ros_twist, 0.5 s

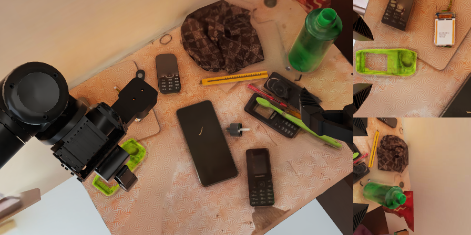R 369 -236 224, 82 9 -57, 13 -99 3, 94. L 341 136 47, 0 1 -100, -78 -63 -1, 67. Camera 153 52 850, 31 -7 -95, -21 -98 0

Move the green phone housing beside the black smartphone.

right_twist: {linear: {x: 0.000, y: 0.000, z: 0.000}, angular: {x: 0.00, y: 0.00, z: 0.00}}
right_gripper: {position: 0.094}
left_twist: {linear: {x: 0.006, y: -0.001, z: -0.063}, angular: {x: 0.00, y: 0.00, z: 0.00}}
left_gripper: {position: 0.066}
